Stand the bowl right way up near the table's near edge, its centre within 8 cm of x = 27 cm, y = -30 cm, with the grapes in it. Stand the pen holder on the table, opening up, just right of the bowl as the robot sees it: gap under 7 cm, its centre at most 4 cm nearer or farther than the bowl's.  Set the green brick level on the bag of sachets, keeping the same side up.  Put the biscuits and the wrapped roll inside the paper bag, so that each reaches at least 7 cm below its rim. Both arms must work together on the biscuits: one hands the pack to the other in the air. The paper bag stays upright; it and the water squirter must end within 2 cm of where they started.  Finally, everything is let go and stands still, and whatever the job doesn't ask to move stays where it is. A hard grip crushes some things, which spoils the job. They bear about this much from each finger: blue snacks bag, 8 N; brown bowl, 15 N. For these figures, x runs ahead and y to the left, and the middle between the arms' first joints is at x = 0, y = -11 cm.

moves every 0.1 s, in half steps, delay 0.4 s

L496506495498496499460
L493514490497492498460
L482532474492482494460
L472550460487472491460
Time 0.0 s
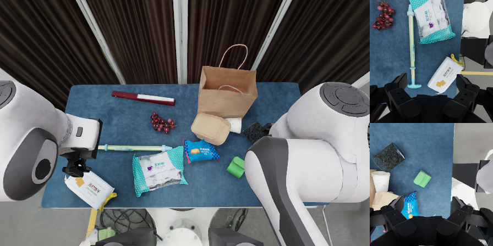C565 R560643290499600498499498400085e559558172 L434641293499600502498502400085e434558173

L466566445482464487460
L463574438480460483460
L466578435479458482460
L466578435479456482461
L467576436479456482470
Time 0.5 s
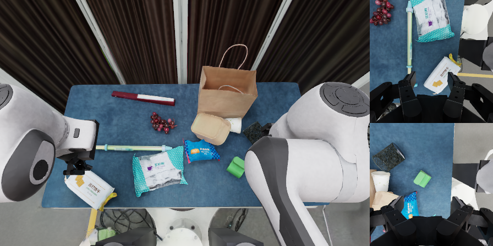C565 R560643290499600498499498400085e559558172 L430645289501600498508498400047e435558173

L469576437479456482479
L469576440479456482487
L468578442477456483500
L467578444477456483500
L467578446479456482500
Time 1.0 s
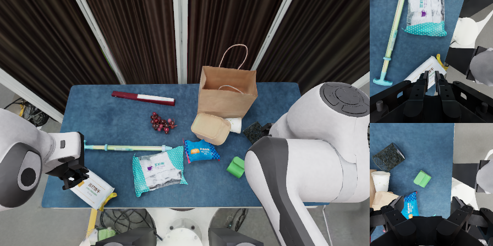C565 R560643290499600498499498400085e559558172 L422658278513599489531485406004e436558174

L467580446480456483500
L467580446480456483499
L469578447479458485499
L473572453481462486499
L477560463482468487499
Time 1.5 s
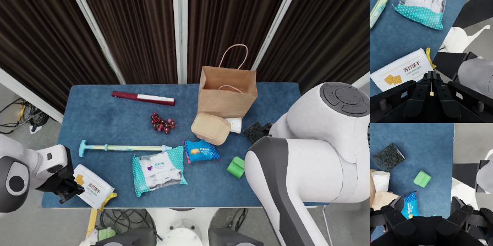C565 R560643290499600498499498400085e559558172 L415671267526595482551470419001e437555179

L483552470485472489499
L486544475487476491499
L488538479489478492499
L489532482490482493499
L491528486492484494499
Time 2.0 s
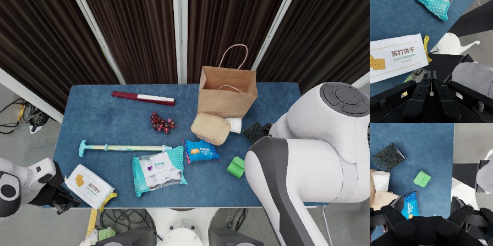C565 R560643290499600498499498400085e559558172 L409681259538590480563459435001e435552188

L491524488491486496499
L493522490494486495499
L493522490494488495499
L492522491494486495499
L493518492494490495499
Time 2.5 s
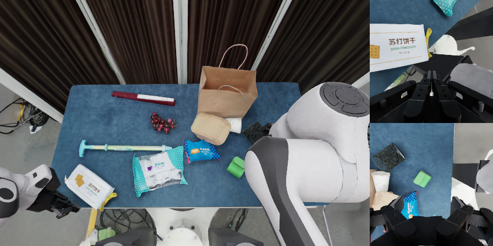C565 R560643290499600498499498400085e559558172 L407686255542588479567454442001e432551194

L494514495495492496499
L496510499495494496499
L497508500497494498499
L497506500497496498499
L497506500
